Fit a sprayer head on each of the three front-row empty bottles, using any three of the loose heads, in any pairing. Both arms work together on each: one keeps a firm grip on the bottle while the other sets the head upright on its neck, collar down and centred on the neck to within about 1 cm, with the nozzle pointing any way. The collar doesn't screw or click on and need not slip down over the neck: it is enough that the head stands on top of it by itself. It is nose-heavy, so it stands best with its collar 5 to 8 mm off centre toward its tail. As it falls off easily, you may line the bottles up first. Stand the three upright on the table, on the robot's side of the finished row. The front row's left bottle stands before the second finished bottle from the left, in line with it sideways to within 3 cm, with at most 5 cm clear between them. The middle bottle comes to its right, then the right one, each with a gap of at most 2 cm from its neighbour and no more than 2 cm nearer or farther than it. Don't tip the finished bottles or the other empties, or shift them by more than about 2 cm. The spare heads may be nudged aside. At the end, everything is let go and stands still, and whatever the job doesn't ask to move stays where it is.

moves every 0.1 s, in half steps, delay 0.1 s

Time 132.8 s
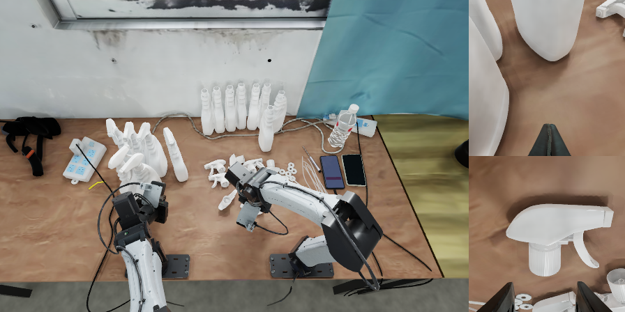C557 R520707336513595527409500542042 L439707340521560577597500475000

hold
hold
hold
hold
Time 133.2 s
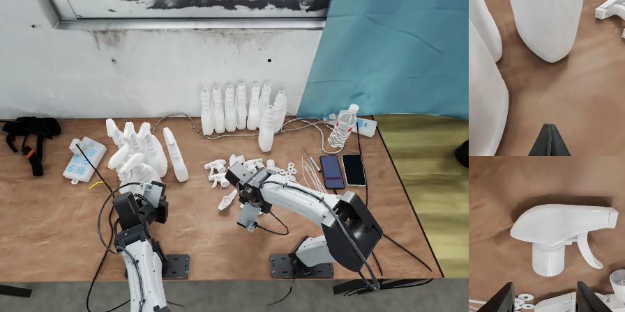C557 R521707335514595527409501542042 L439707340521560578597500474000

hold
R501516506499500504500
R504534510497500509500
R504548512496498511500
R501552508494498511500
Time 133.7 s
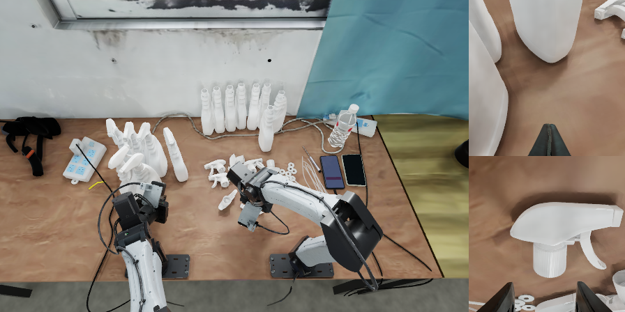C557 R522708336514595527409501542042 L439707340521559578597500474000

R491538508496496513500
R486532511498496512500
R487528508500498510500
R491530506499498508500
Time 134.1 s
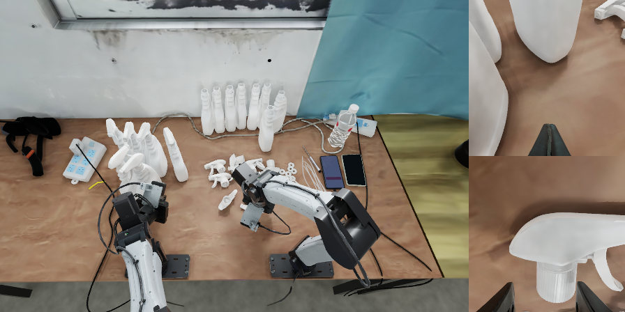C557 R523715337511596525409500542042 L439707340521559578597500474000

R492524503499500506500
R492522503499500506500
R493522505499500506500
R494526503
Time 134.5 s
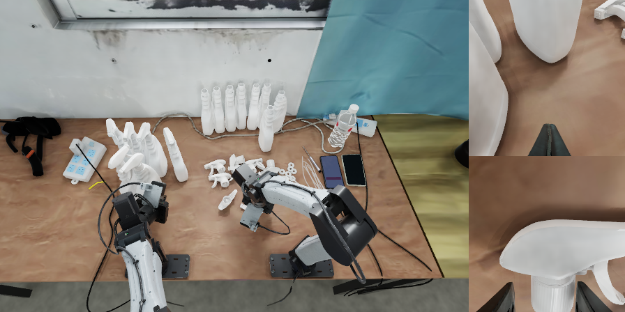C557 R523717338510596525409499541042 L439707340521559578597500474000

R496524503
R496518501
R494512501
R496510499
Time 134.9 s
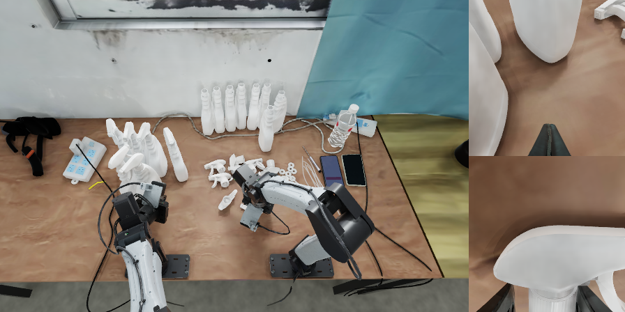C557 R523719339510596525409499541042 L439707340521559578597500474000

R495510497
R497510496
R497510494
R497510494
R497510494
R497510496
R497510494
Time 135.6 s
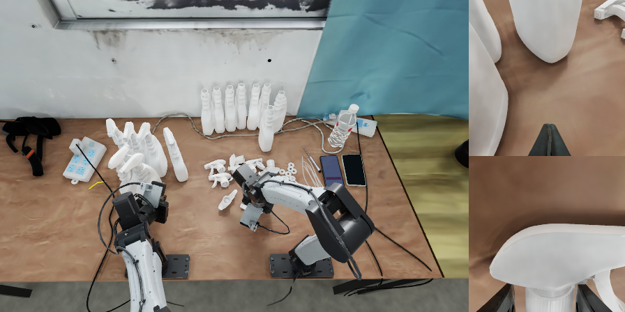C557 R523719339510596526409498541042 L439707340521559578597500474000

R497510496
R497508496
R498508498
R497506496
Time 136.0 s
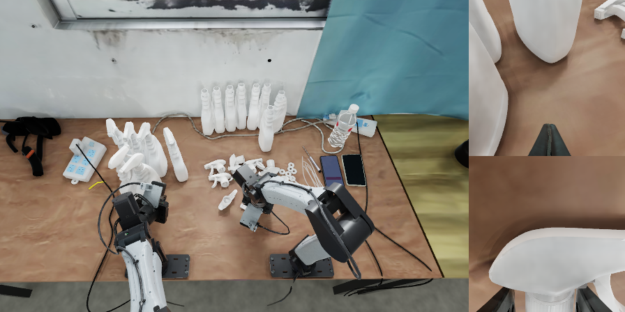C557 R523720339509596525409498541042 L439707340521559578597500474000

R499506496
R499506496
R499506496
R500506498
R498506498
R498504498
R498504498
R498504498
R498504498
R498504498
R498504498
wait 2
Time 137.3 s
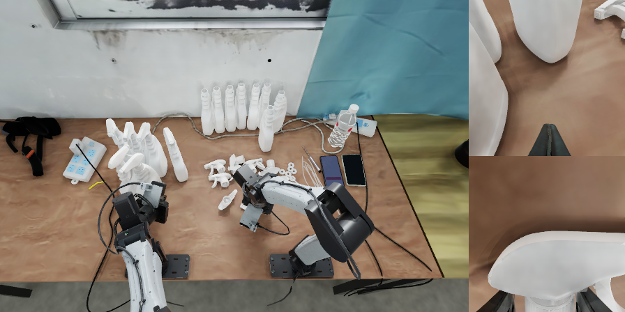C557 R523720339508596525409497541042 L439707340521559578597500474000

hold
hold
hold
R502500500500500500460
R502500500500500500460
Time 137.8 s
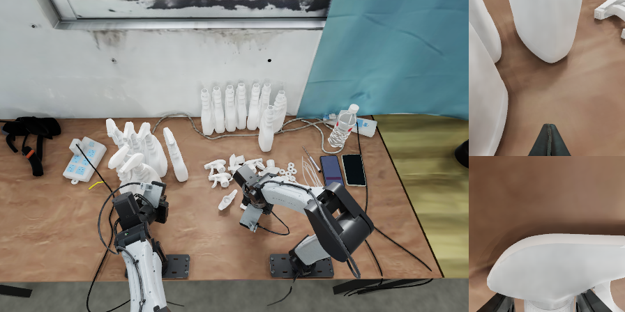C557 R522721339508597525409497541036 L439707340521559578597500474000

R502500500500500500470
R502500500500500500470
R502500500500500500470
R502470500499508504490
R502440500497514509490
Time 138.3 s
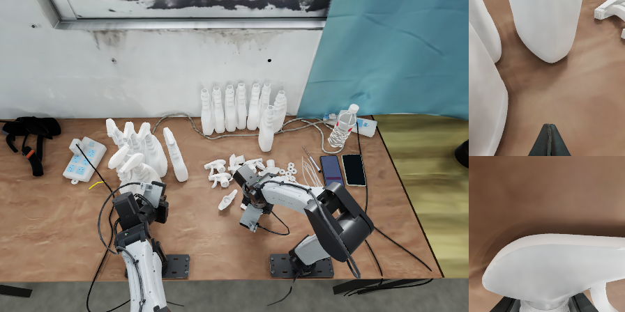C557 R522721339508597524409497541030 L439707340521559578597500474000

R500426500498516511490
R499406504501524516490
R506404499497530519490
R511424492494528513490
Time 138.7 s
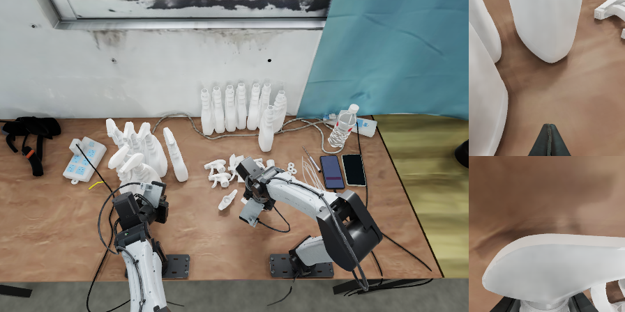C557 R523711340504597524413491549030 L439707340521559578597500474000

R521440492493532517490
R529454489491536520490
R537456494492542526490
R534454498497542529490
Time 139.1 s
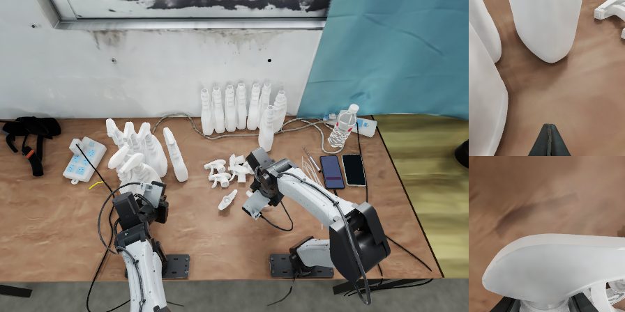C557 R528703340500598520424487564030 L439707340521559578597500474000

R529454501497540529490 L524480500500510500515
R525456502499538529490 L548462498500520500515
R512462502498528523490 L548456498500520500512
R511462502500526522490 L546446507500512498510
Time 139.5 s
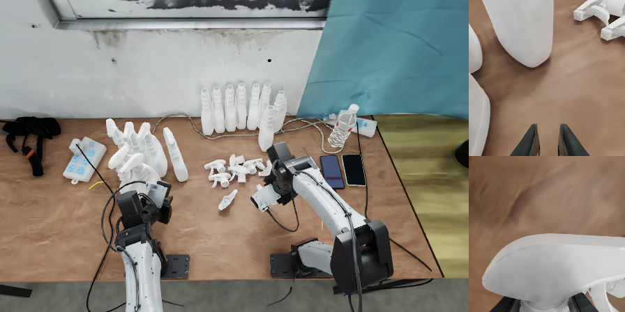C557 R535699340493598519442481579030 L445705339529559576593500464015

R511462504500526522490 L549450512498506498510
R515460506502528522490 L560450516498504498506
R515458506502528522490 L555450525500496498507
R513460506502526522490 L549448536502488498507
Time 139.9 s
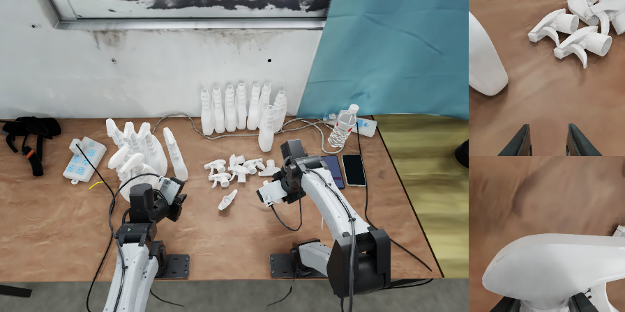C557 R539697340487598518456478587030 L458699339540559570587500450026

R515460506502528524490 L548442545506486497500
R505466505503518518490 L526444544510482496500
R505464505503518518490 L529440550511480494506
R507462507503520520490 L537436553513480494506
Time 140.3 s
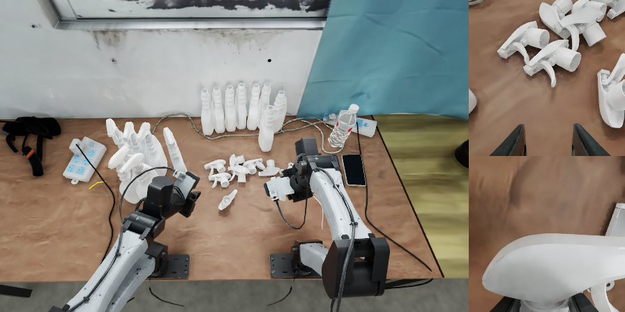C557 R543695340483597519469476592030 L468696341543562566584499446031

R515458508504526522490 L558432553513484494500
R507462507503520518490 L540438548513482494500
R505462505503518518490 L537436553515476491500
R507462505503522520490 L544436556515472491500
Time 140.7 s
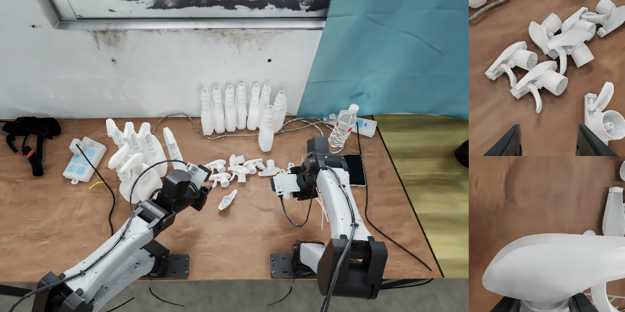C557 R547692341478595520482475595030 L477691345541562567585500447037

R517462507503526520490 L561430559517472491500
R509464507503520516490 L543440552515474491500
R507464507503518518490 L538442555517470491500
R507464507501520520490 L542438556517466491500
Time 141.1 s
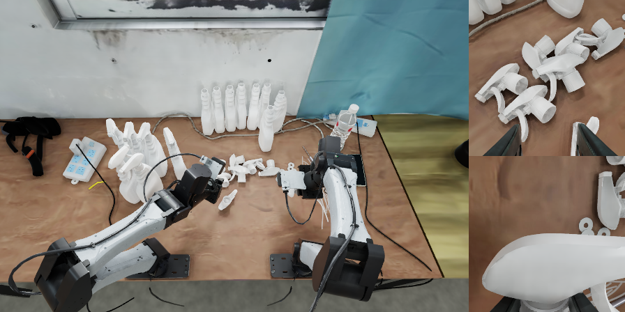C557 R551690341474594523495475597030 L486687349538561570588501452037

R515464508502526522490 L561432563517464491500
R507468507501520518490 L543442552514468489500
R505468507501520518490 L537442553516466489500
R507466507501520518490 L541446552515464491500
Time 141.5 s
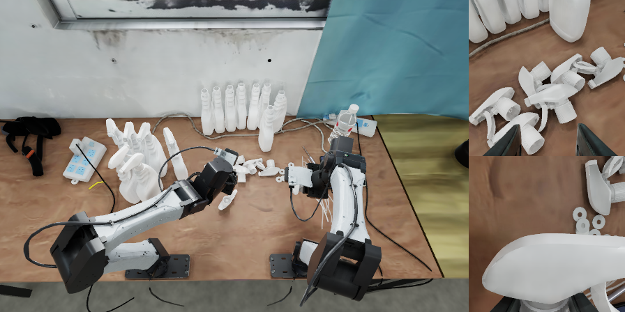C557 R554688341470592526508476597030 L496682355531558575592503460037

R515464508501526520490 L559442559515462491500
R509466507501520518490 L542452546513468492500
R507468507501520518490 L534456543511466494500
R509466507501522520490 L534458545510464496500
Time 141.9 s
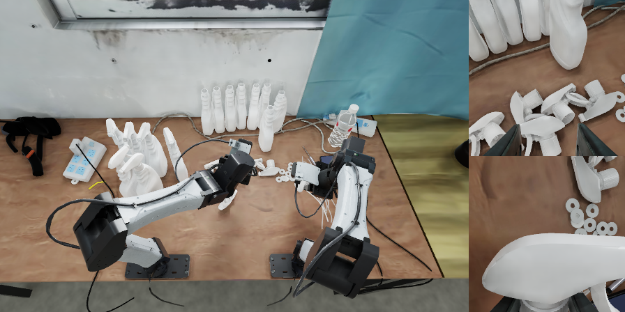C557 R558685342468590529521477595030 L506677361524554581595502470037

R515464508500526522490 L553456550510464498500
R508466509501520518490 L533468537508470499500
R506466509501518518490 L528472534508468501500
R507466507501522520490 L531472537509466503500
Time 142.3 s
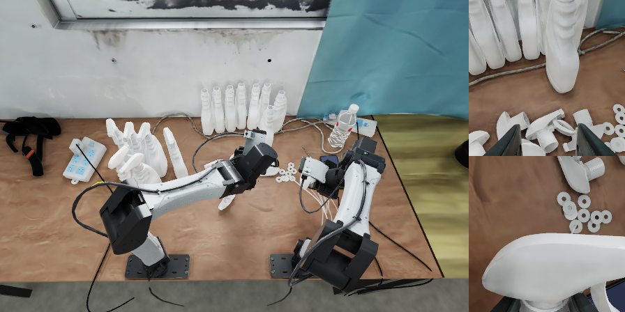C557 R562683342465588532533480592030 L516671367517551584598500480037

R515464508502526522490 L550464546508464501500
R509468507501520518490 L530476534507470503500
R507466507501520518490 L524480535507470503500
R510464509501522520490 L525480538507468505500
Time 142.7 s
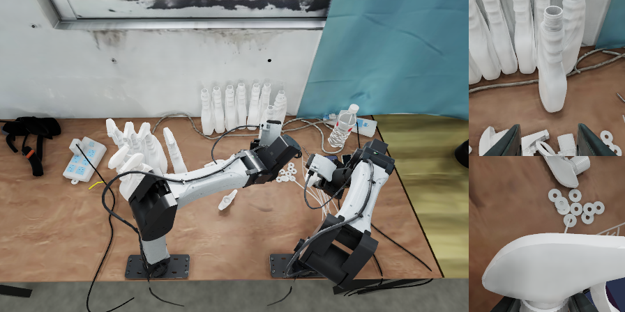C557 R565681342463586535545484588030 L527667373509549587600499491037

R518462509502528522490 L542474548509466505500
R510468509501520518490 L524486533505474507500
R505468507501520518490 L498504535504478510500
R505468507501518518490 L478514540502482510500
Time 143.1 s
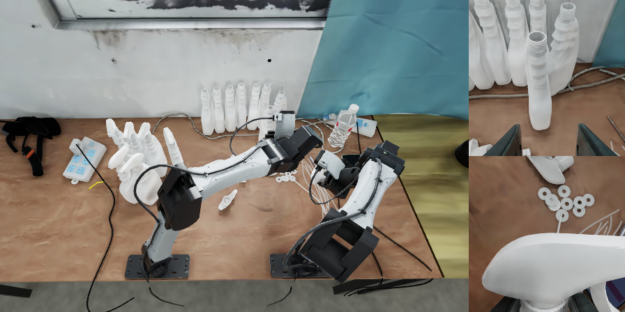C557 R569679343461584538556488582030 L536663379501547588600497500037

R510466509501520518490 L484512551503486508500
R508468509503518516490 L485512553503486508500
R503470508503516516490 L488510549503488506500
R497472507502512514490 L493504534505492505500
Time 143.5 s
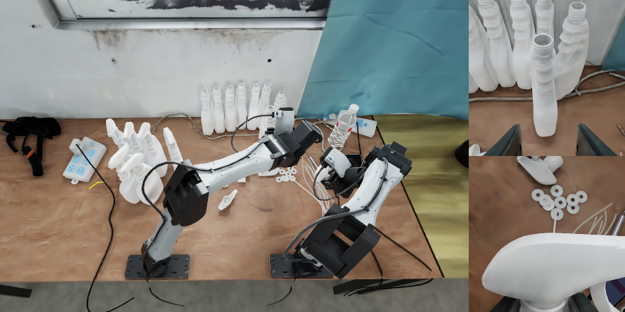C557 R572677343461582541563492577030 L535665383497547588600498504037

R501470508502512514490 L491502522503494506500
R504470510502514514490 L492502515503494506500
R508470509502516514490 L492500515503494506500
R508470509503518516490 L492500515503494504500
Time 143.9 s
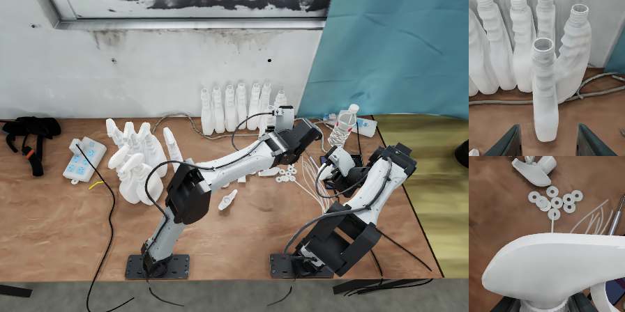C557 R574676343460581543568495573030 L535666386496547588600499505037

R508470509503518516490 L492502513503494504500
R505470507502516514490 L490502514503494506500
R499472508504510512490 L490502514503494506500
R495474507504506510490 L490502514503494504500
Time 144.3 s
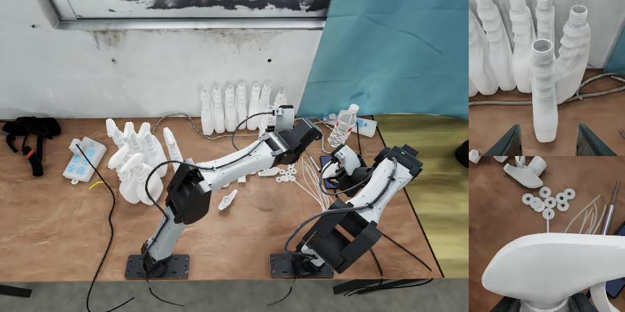C557 R576675344460580545574498568030 L535666386496547588600499505037

R493478507503504508490 L490502514503494504500
R493478507503502508490 L490502514503494504500
R493478507505502505490 L490504514503494504500
R493478507505502505490 L492502513503494504500
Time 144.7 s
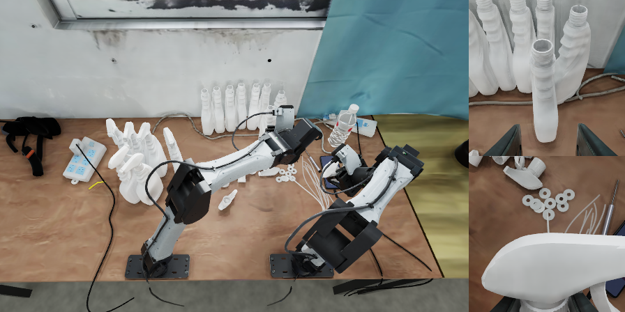C557 R576674344459579546575500567030 L535666386496547588600499505037

R495478507505502505490 L492502513503494504500
R493478507505502505490 L492502513503494504500
R493478507505502505490 L492502513503494504500
R493478507505502505490 L492504513503494504500
R493478507505502505490 L492502512503494504500
R493478507505502505490 L491500508503494504500
R495482505505502503490 L493496505505496503500
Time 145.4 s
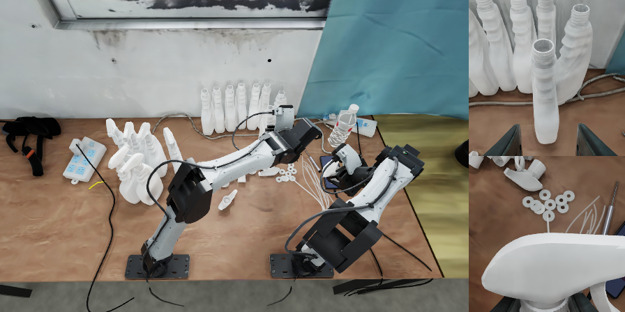C557 R576674344459578546575500566030 L535666387496547588600499505037

R494490503 L493496505505496503500
R496494501 L493496505503496504500
R498496500 L491498506503496504500
R498496500 L491498506503496504500
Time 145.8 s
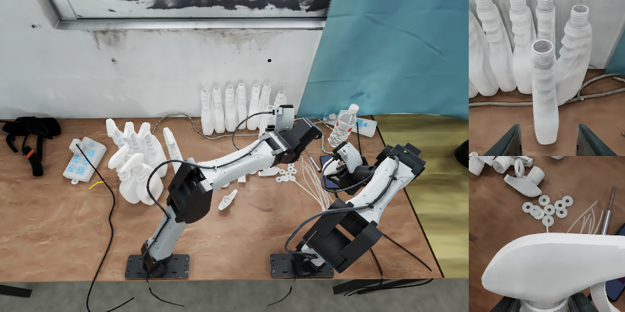C557 R576672344458577548575500566030 L535666387496547588600500505037

L490498504503496504500
L492498503502494502500
L492498503502494502500
L492498503502494502500
L490498504503496504500
L490500504503496504500
L492500503
L492500503
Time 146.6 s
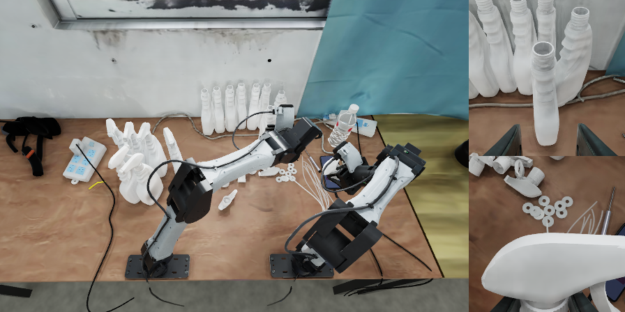C557 R576672344458577548575500566030 L535666387495546589600500505037

L489510532507496503500
L486516561509496503500
L487518557509496503500
L491524564509498505500
L500520561509502503500
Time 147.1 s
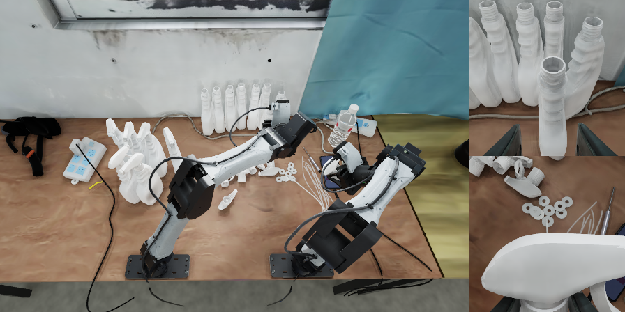C557 R576672344458577548575500566030 L532667395492544590600500508037

L505516552508502501500
L504512550506504501500
L506502546506504499500
L509494543507504495500
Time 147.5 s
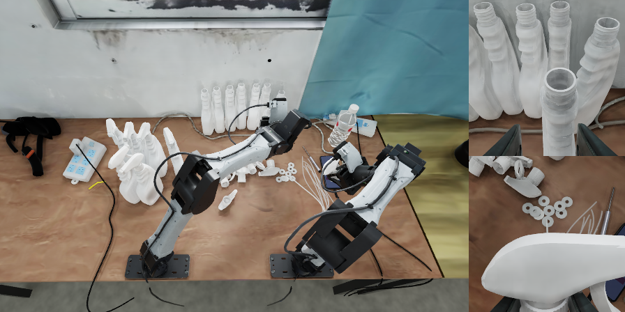C557 R576672344458577548575500566030 L531672402490542590600503509037

L510492535505504495500
L509496529503504495500
L508498525
L508498523
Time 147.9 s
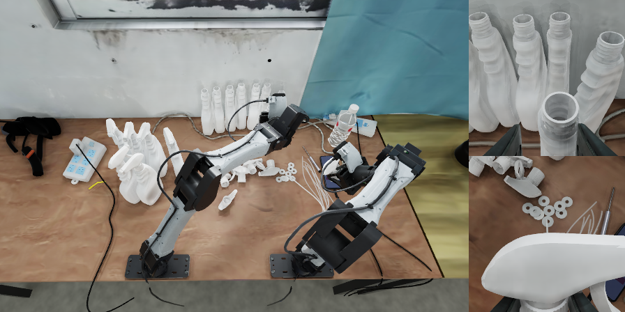C557 R576672344458577548576500566030 L531671408491540591600502509037

L508498523
L508500521
L506500521
L505502517
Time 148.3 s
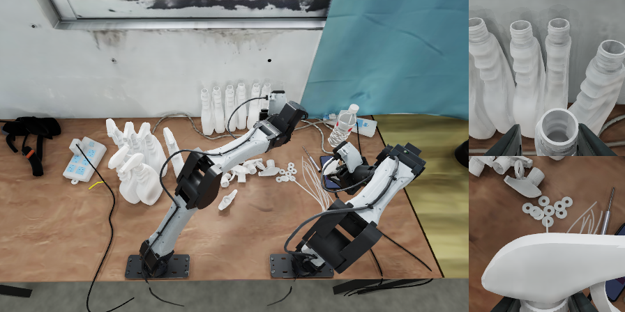C557 R576672344458577548576500566030 L531671411491539592600501509037

L506502511
L507502507
L507500503
L507500503
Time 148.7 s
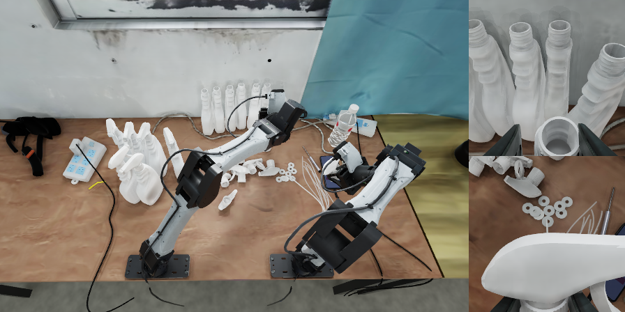C557 R576672344458577548576500566030 L531671412492539592600501509037

L507502503
L507500503
L507500503
L507500503
L507500503
L507500503
L507500503
L505500503
L505500503
hold
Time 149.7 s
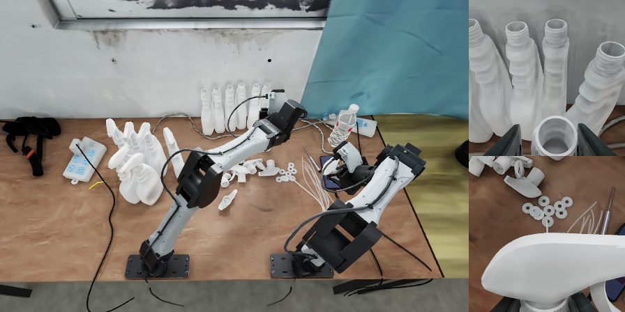C557 R576672344458577548576500566030 L532672412493540591600501508037

hold
hold
hold
hold
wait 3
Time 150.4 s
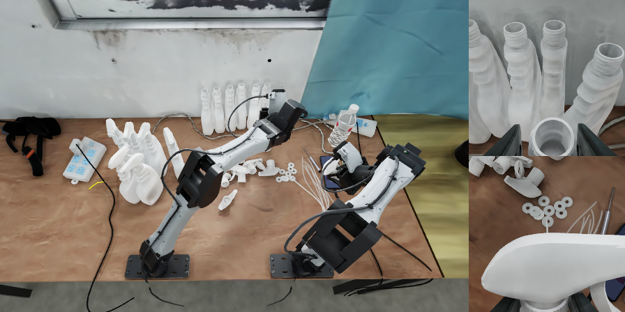C557 R576672344458577548576500566030 L532672413493539592600501507037

L498500500500500500464
L498500500500500500464
L498500500500500500481
L498500500500500500481
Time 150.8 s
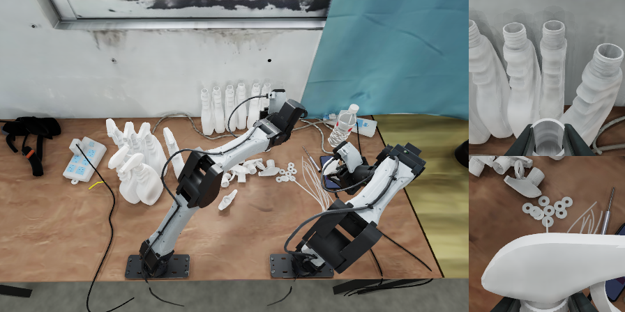C557 R576672344458577548576500566030 L532671413493539592600500507020

L498500500500500500481
L495466495
L490432491
L471404472500502502490
L453396451498506502490
L436420430497508505490
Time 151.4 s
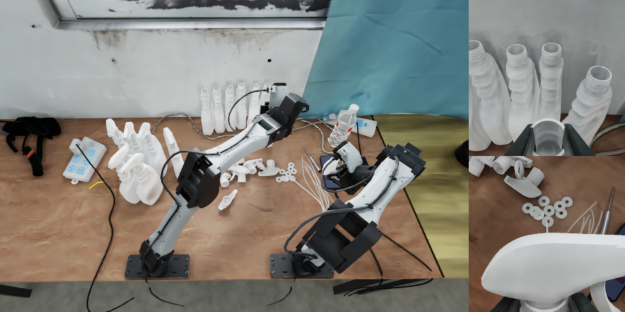C557 R576672344458577548576500566030 L532664412495538592600499506020

L426424421498510502490
L428430421502510500490
L452444445504510497490
L455462447505508495490
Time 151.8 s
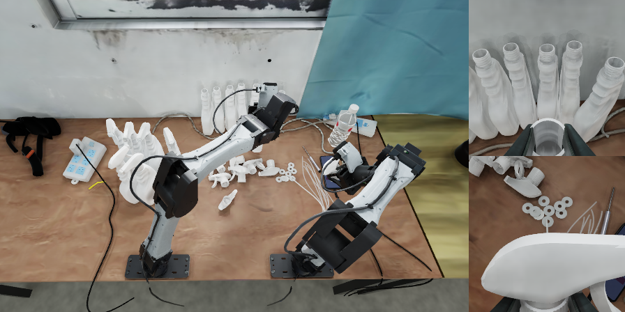C557 R576672344458577548576500566030 L521655401497541591600503502020

L452476441503508495490
L439484427502510498490
L452470443505508495490
L452460441509508492490
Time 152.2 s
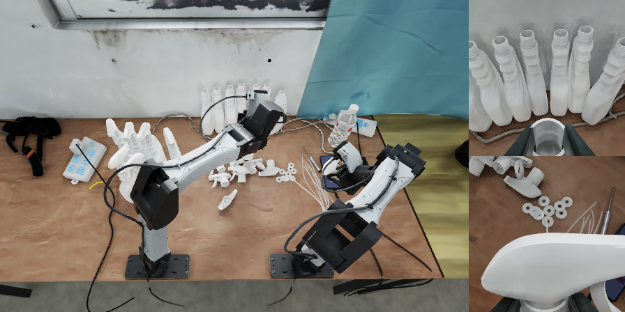C557 R576672344458577548576500566030 L514656393500543591600504497020

L451466439509508490490
L441480427505510495490
L456478441505508495490
L456476441505508495490
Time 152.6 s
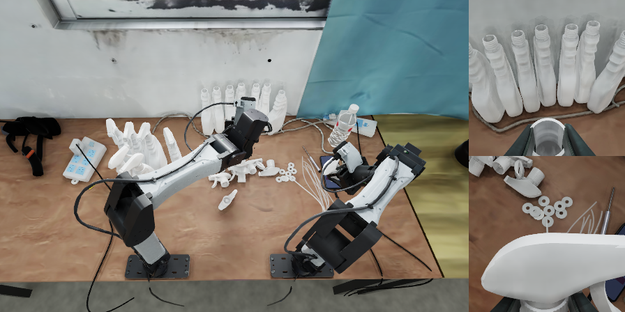C557 R576672344458577548576500566030 L505653384504541591600503494020

L453482437505508495490
L443492424502510498490
L453488439501508496490
L455488439501508496490
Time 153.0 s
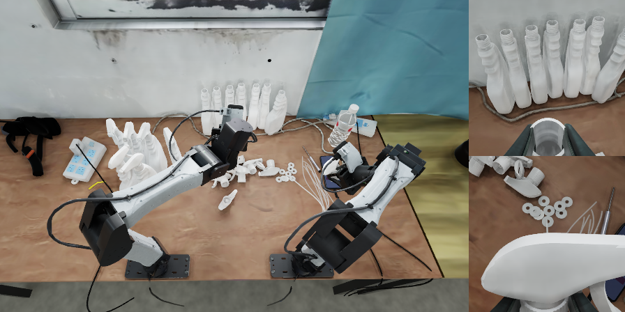C557 R576672344458577548576500566030 L497651375508540592600501491020

L450500433500510500490
L440514423498512502490
L451508437498510502490
L450508442498512502490
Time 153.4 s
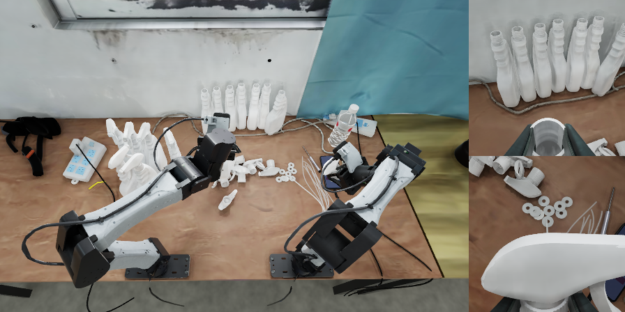C557 R576672344458577548576500566030 L489650367512538592599499487020

L444516442497514505490
L432528434495516507490
L442522447495512505490
L443524453497514505490
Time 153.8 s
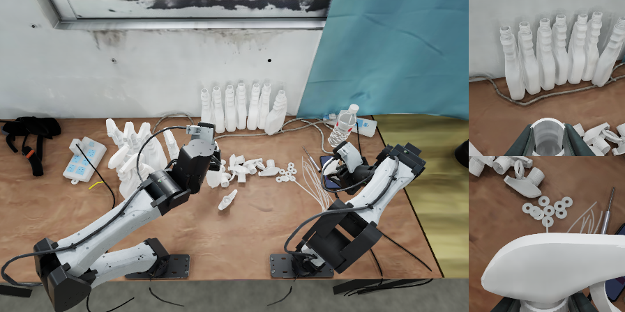C557 R576672344458577548576500566030 L481649358517537591598498482020

L440534455495516505490
L427544449493520507490
L448532456495518505490
L455532461495522505490
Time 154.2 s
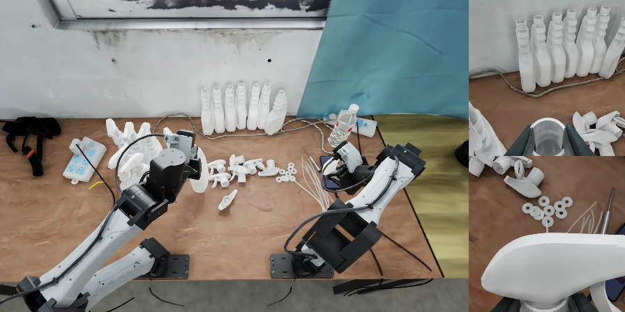C557 R576672344458577548576500566030 L470650354520536591598498479020

L454540467493524505490
L438552468491522506490
L440548471494524503490
L454546477496530501490
